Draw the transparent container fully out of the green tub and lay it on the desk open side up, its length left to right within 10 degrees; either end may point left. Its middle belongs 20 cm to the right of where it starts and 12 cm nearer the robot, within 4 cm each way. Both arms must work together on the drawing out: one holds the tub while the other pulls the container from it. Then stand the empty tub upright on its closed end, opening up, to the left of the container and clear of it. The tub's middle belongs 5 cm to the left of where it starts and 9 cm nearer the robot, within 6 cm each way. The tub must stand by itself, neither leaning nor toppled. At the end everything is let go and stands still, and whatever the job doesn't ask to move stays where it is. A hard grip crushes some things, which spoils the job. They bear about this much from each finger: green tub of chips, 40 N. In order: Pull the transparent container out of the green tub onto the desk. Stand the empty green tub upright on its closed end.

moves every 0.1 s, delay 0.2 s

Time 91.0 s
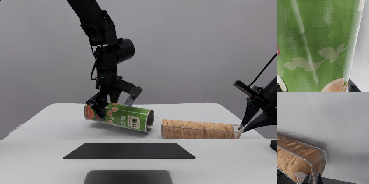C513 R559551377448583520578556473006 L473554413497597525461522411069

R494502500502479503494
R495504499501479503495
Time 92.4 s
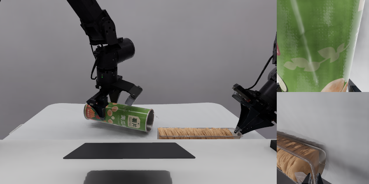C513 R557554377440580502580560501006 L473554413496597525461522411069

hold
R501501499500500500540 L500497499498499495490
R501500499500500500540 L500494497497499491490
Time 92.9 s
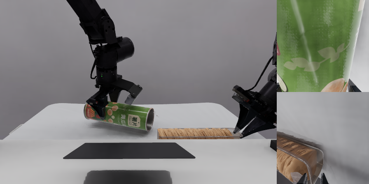C513 R558555377442581502581558502026 L473553413499597524462522410069

R512477500500501502538 L504491490492500480490
R516469498500500502523 L505491489493500479490
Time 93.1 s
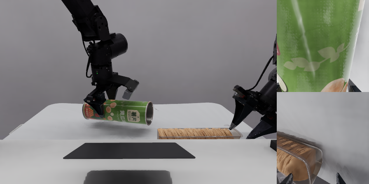C513 R558554377442582502582558502057 L473551412508597522466523409069

R510476496499500502508 L504495492496501486490
R508475495 L505495492496501486490
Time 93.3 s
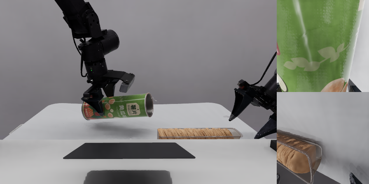C513 R562550378442581503581558502083 L473549410520596518471523407069

R510468496 L504494489494501484490
R508473498 L504495491495501486490
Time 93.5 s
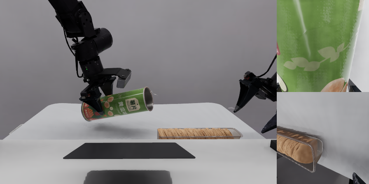C513 R564546377442581502581558502087 L473548409528595515473523407069

R503478496 L505495491495501485490
R503477497 L505494487494501482490
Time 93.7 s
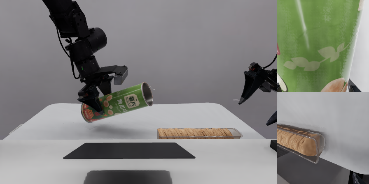C513 R566540377442581502581558502087 L473547407536593512476522406069

R502482499 L504493485493500479490
R499491499 L505492485494500478490
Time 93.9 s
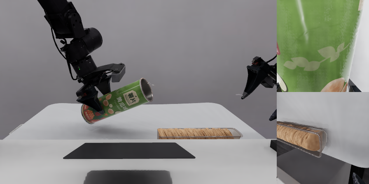C513 R567537377442581501581558502087 L473546405543589510478521405069

R498496499 L506493485494500477490
R499496500 L505493485493500477490
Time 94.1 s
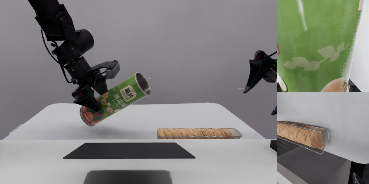C513 R568534377442581501581558502087 L473545402554584507481520404069

R499496500 L505494485493500477490
R498497500 L505494485493501477490
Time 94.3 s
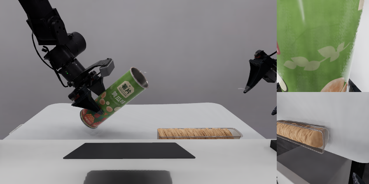C513 R568534377441581501581559502087 L473544399567575504486518403069

R498497500 L505496486493501477490
R499498501 L505497486493501477490
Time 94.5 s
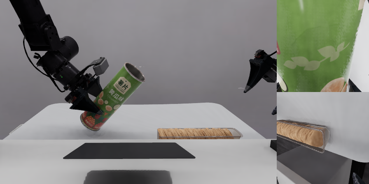C513 R568534376441581501581559502087 L474544397574568503488517402069

R499498501 L504498487493500477490
L504497488493500477490
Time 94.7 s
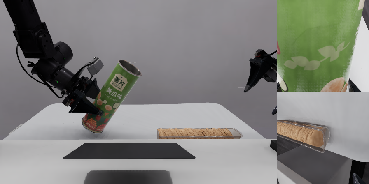C513 R568534376441581501581559502087 L474544394582558501491514401069

L503498490494500477490
L502499491494501477490
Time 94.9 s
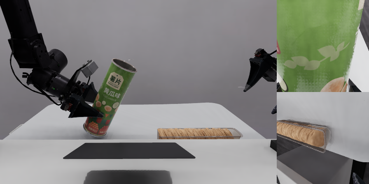C513 R568533377441581501581559501087 L475544392588547500494510401069

L502498492494501477490
L502496492494501477490
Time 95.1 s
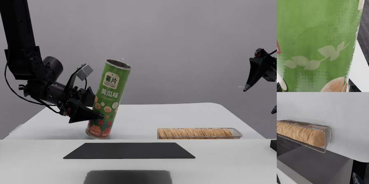C513 R568533377441580501580559501087 L475545391594535499496507400069

L501498495497501485490
L500499497500501493490
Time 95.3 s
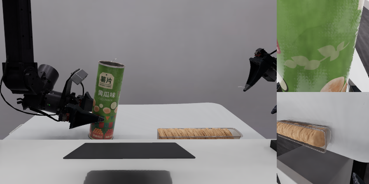C513 R568533377440580502580560501087 L475546390598522499498503400069

L499502497500502497490
L499504495
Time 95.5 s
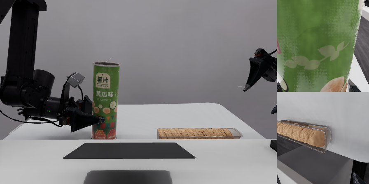C513 R568533377440580502580560501087 L476546390599514499499502400069

L499502494
L499502495
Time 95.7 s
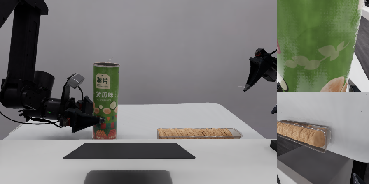C513 R568533377440580502580560501087 L476547390599513499499502400069

L499502495
L499502495
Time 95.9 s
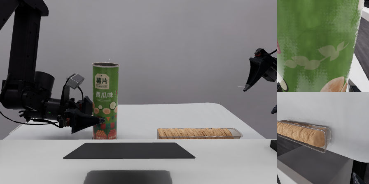C513 R568533377440580502580560501087 L476547390599512498498503400069

L499502496
L499502496
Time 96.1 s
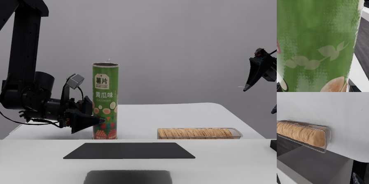C513 R568533377440580502580560501087 L476547390599512498498503400069

L499502496
L499502496
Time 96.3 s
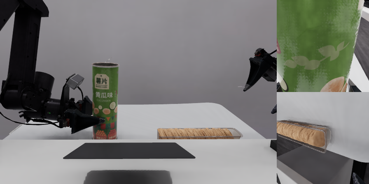C513 R568533377440580502580560501087 L476547390599512498498503400069

L500502498
hold
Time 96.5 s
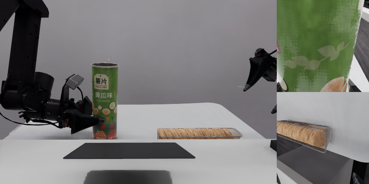C513 R568533377440580502580560501087 L476547389599512498497503400069

hold
hold
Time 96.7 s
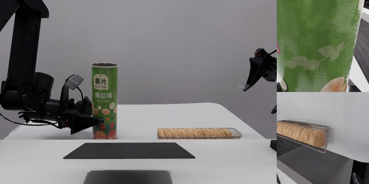C513 R568533377440580502580560501087 L475547389599511497497503400069

L499501500499499501520
L499501500499499501520
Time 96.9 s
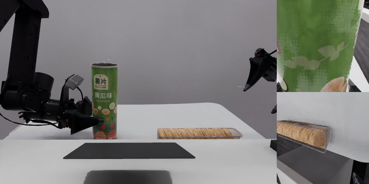C513 R568533377440580502580560501087 L475547389599511497497503400069

L495497501501499501513
L491492503503498500500
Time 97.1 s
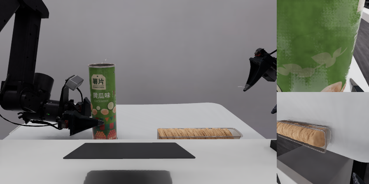C513 R568533377440580502580560501087 L475548388599513498498499400085

L480483503503495503500
L472474503503492506500
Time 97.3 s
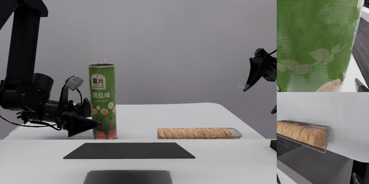C513 R568533377440580502580560501087 L474548389599514499499499400087

L468469502502491508500
L468469500500491508500
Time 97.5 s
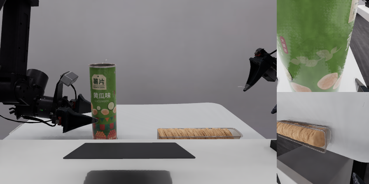C513 R568533377440580502580560501087 L470544389599516503503500400087

L475473498499493507500
L483478497499494505500
